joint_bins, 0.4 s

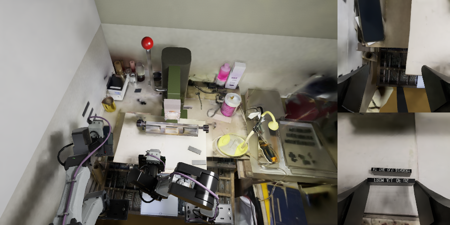R joints 72 105 33 28 66 44, 238 32 40, 96 -1 -28, -2 -100 -4, 70. L joints 14 53 33 -26 10 10, 253 267 114, 70 -1 -71, 0 -100 1, 87. Camera -83 -37 947, 54 0 -84, 4 -100 2

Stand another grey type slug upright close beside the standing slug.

126 139 134 130 128 127 174 128 128 128 128 128 128 254
